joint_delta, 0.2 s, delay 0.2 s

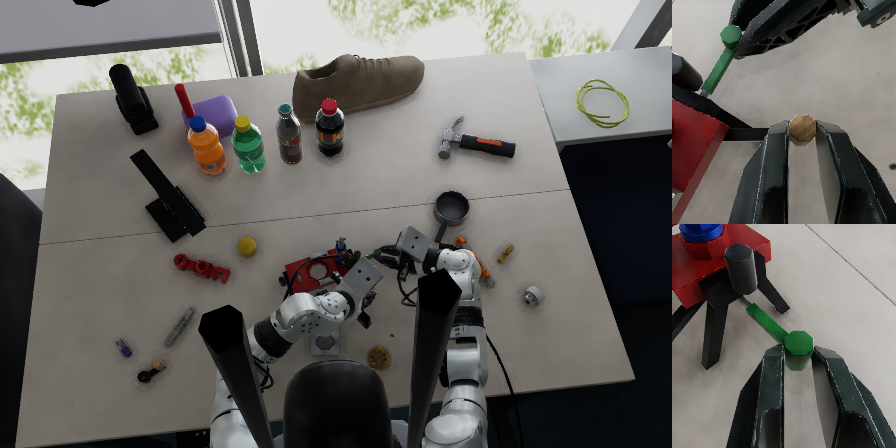R joints -45 -23 -5 40 -8 10 72, 388 -104 52, 40 78 -48, 89 -45 1, 14. L joints -59 16 -38 -4 -68 71 30, 308 -70 73, 46 -54 -71, -76 -65 0, 13. Camera -27 12 1047, 44 -3 -90, -8 -100 -1

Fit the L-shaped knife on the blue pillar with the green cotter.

R504507505483499513496486 L500500500500500500500487
